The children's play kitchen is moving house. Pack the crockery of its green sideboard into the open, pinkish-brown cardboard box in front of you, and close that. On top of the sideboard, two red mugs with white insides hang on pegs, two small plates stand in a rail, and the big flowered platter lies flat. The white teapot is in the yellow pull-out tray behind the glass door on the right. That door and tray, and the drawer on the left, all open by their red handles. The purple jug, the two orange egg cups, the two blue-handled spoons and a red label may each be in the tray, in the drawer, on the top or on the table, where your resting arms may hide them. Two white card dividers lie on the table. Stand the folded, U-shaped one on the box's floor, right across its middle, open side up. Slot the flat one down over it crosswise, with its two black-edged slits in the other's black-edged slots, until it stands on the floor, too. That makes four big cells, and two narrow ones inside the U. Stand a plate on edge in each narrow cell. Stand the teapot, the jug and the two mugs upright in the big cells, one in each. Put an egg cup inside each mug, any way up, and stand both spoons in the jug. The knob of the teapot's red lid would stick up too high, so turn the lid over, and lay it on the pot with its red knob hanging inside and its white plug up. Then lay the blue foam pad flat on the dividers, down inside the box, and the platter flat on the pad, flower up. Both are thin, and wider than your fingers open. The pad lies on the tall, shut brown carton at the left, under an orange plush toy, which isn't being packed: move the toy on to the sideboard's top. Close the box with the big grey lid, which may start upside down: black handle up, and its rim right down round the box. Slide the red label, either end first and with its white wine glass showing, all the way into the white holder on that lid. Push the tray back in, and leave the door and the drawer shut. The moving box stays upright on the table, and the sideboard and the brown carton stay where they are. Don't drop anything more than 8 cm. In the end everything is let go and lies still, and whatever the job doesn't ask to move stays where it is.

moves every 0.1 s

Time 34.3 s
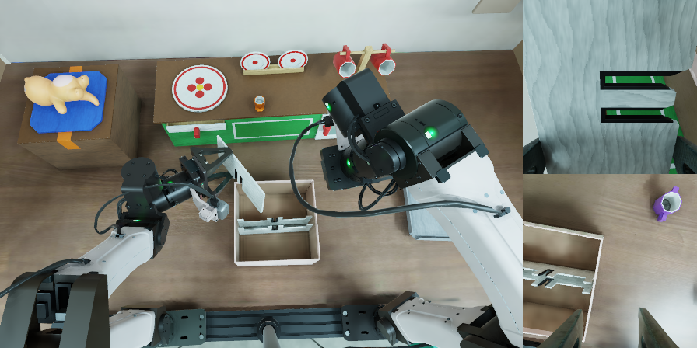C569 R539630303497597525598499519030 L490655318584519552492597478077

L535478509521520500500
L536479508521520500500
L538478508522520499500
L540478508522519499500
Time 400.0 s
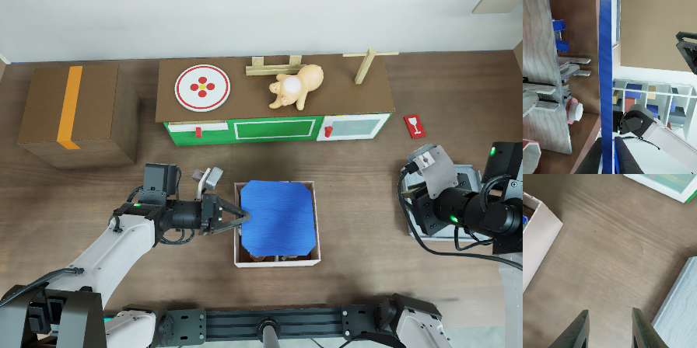C569 R571640295476586544588500547023 L498660288597522500522403500005

L500511501
L500510501
L500508501
L500507501
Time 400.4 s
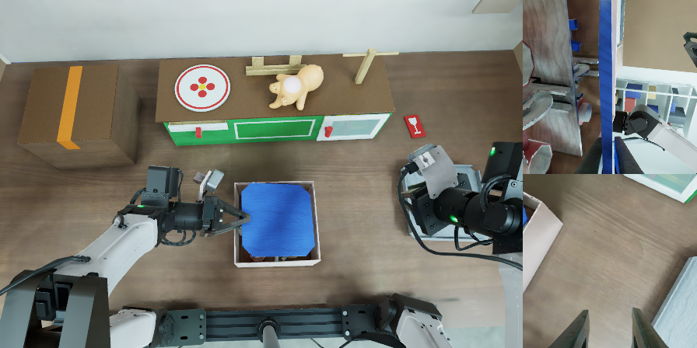C569 R571640295476586544588500547023 L498664288597522500522403501005

L500507501
L500508501
L500507501
L500504501
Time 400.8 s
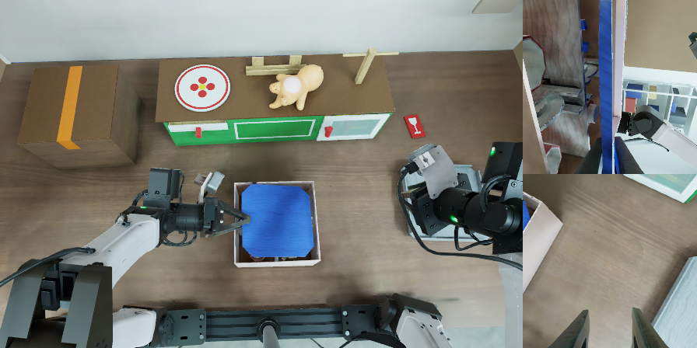C569 R571640295476586544588500547023 L498667288597522500522403501005

hold
hold
hold
hold
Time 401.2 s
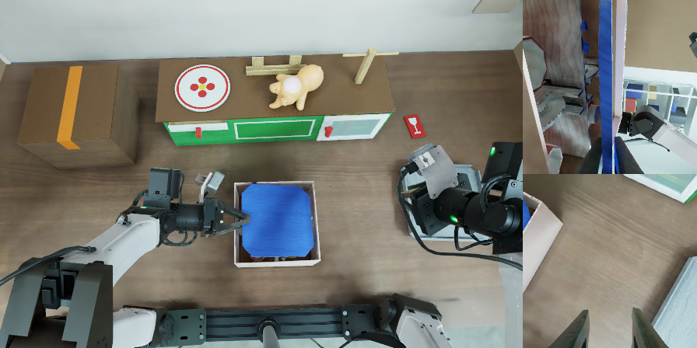C569 R571640295476586544588500547023 L498667288597522500522403500005

hold
hold
L500501499500500506514
L501501499499500512505
L501499502502500517509
